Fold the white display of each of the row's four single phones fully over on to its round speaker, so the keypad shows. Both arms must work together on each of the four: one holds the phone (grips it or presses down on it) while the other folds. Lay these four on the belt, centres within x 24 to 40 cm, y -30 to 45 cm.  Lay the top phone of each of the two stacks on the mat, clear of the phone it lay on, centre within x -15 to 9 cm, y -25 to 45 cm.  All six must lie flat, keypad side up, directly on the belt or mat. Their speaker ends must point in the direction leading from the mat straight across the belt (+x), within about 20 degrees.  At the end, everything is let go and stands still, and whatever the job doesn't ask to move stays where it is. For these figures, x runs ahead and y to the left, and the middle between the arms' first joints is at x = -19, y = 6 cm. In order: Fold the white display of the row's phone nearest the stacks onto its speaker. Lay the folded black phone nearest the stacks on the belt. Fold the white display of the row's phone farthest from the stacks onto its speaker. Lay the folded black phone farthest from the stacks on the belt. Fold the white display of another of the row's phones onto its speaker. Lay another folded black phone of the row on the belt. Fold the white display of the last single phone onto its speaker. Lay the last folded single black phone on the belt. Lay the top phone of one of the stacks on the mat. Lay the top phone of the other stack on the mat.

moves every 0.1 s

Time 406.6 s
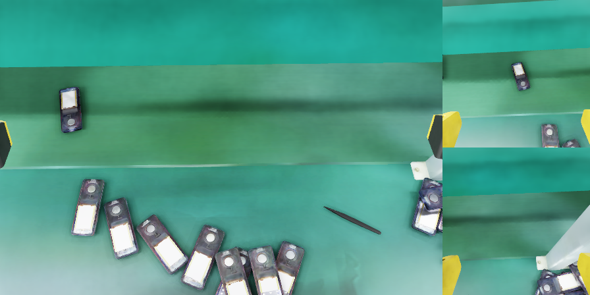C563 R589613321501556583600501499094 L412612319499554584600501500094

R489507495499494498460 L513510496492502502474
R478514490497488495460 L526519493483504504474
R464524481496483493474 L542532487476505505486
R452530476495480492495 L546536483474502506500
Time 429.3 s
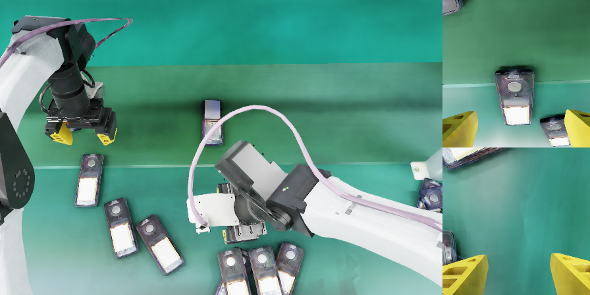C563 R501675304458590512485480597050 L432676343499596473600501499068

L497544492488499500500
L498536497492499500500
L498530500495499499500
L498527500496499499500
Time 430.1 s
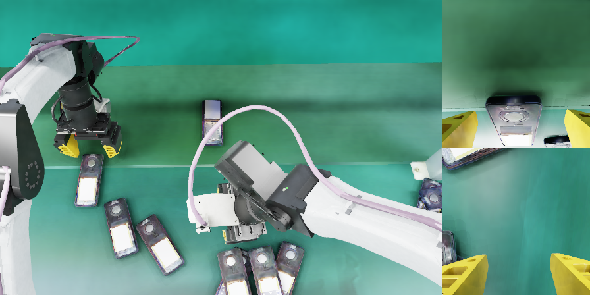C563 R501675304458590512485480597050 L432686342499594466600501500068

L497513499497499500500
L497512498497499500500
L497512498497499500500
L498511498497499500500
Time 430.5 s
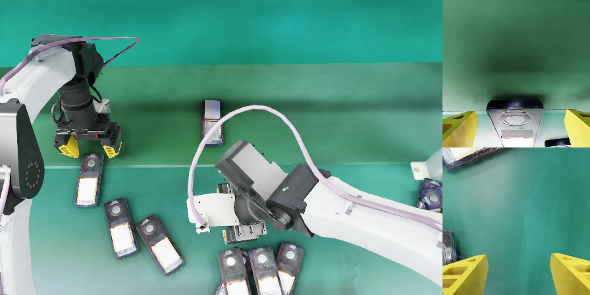C563 R501675304458590512485480597050 L431687342499594465600501500068

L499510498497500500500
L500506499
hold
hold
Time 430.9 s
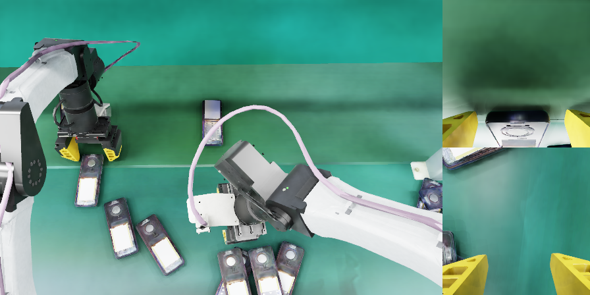C563 R501675304458590512485480597050 L431689341499593463600501501068

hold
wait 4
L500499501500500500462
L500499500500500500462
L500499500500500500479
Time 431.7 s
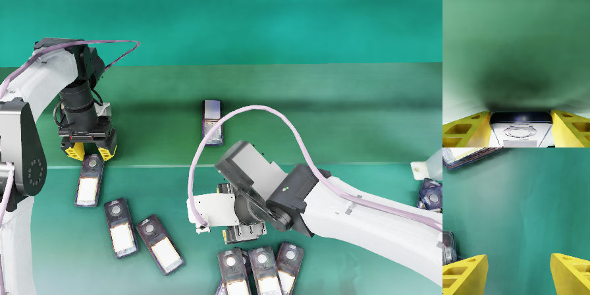C563 R501675304458590512485480597050 L431689341499593463600501501045

L500499499500500500486
L500499499500500500486
L500499499500500500486
L500485500501500500490
L500472501502500500490
L500459502504500500490
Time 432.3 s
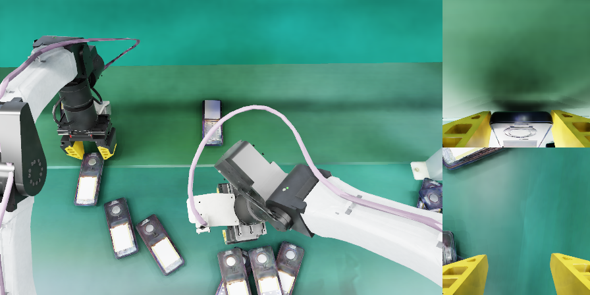C563 R501675304458590512485480597050 L431687342499593464600501501045

L500450501505500500490
L514461494504499499490
L527473488503499498490
L530485485
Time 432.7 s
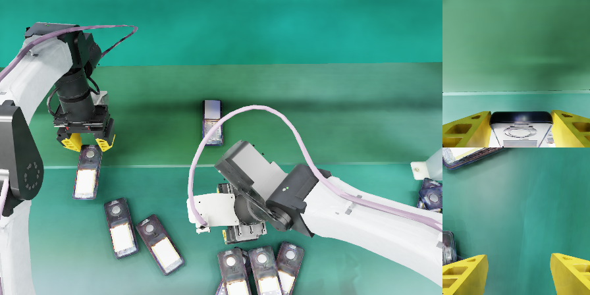C563 R501675304458590512485480597050 L434680341500594466600501501045

L540492482500498498490
L543493485502496498490
L543490487503495499490
L545487487504494498490
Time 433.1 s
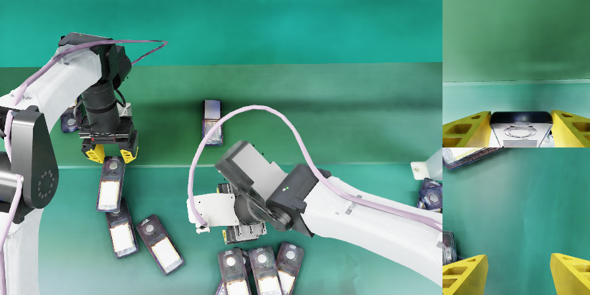C563 R501675304458590512485480597050 L446682336500593463600501501045

L546487487505494498490
L546488485504493498490
L532488490504494498490
L533489491504494498490
